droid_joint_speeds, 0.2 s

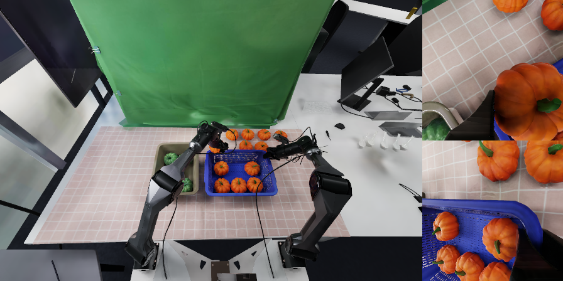R joints -14 113 -82 40 62 -29, 427 -272 92, 25 51 -82, 1 -85 -53, 18. L joints -33 127 -124 0 67 -1, 458 3 144, 35 -21 -91, -53 -85 0, 75. Camera -68 57 852, 62 -3 -78, -1 -100 3

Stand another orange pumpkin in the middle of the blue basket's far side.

[0.00, 0.00, 0.00, 0.00, 0.00, 0.00, 0.87, -0.31, 0.01, 0.07, 0.11, -0.05, -0.15, 0.30]
